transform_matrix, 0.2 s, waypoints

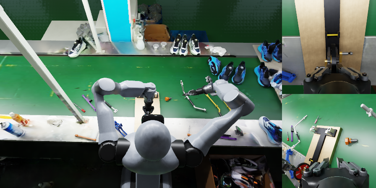R 519 -294 218, 17 70 -70, 34 -71 -62, 21. L 363 2 118, -28 -1 -96, 3 -100 0, 12. Camera -192 33 1330, 54 2 -84, 3 -100 -1
right matrix: 0.924 0.342 0.171 0.519 0.133 -0.706 0.695 -0.294 0.359 -0.620 -0.698 0.218; gripper: 0.021
left matrix: 0.961 0.026 -0.277 0.363 0.024 -1.000 -0.010 0.002 -0.277 0.003 -0.961 0.118; gripper: 0.012

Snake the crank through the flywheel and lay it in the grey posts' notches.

right matrix: 0.924 0.343 0.170 0.519 0.135 -0.707 0.695 -0.294 0.358 -0.619 -0.699 0.218; gripper: 0.022
left matrix: 0.961 0.025 -0.276 0.362 0.023 -1.000 -0.010 0.002 -0.276 0.004 -0.961 0.117; gripper: 0.024
